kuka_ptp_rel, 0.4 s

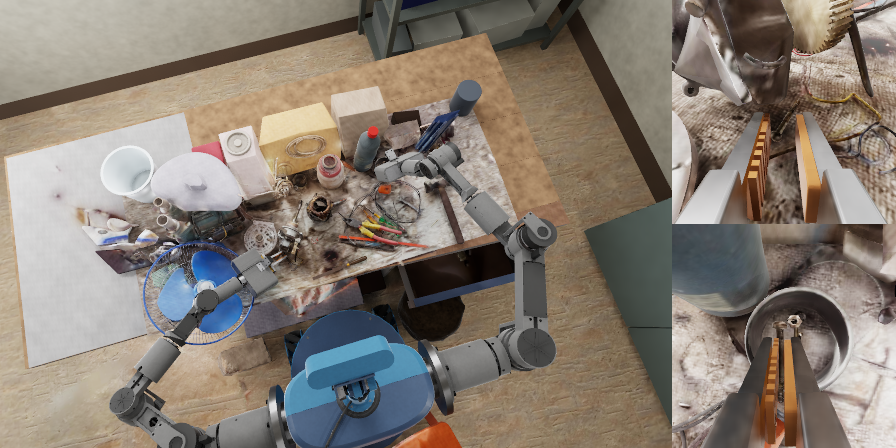R joints 11 66 -44 87 56 11, 623 -303 69, 45 15 -88, 18 -98 -8, 2. L joints 11 44 -90 -142 19 80, 435 117 23, 34 -85 -41, -93 -37 0, 12. Camera 175 3 1348, 23 -7 -97, -28 -96 0

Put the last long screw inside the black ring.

R: GRIP(0.0)
L: PTP_REL {A1 0.05, A2 0.49, A3 0.37, A4 0.17, A5 -0.13, A6 -0.14}
L: GRIP(11.5)
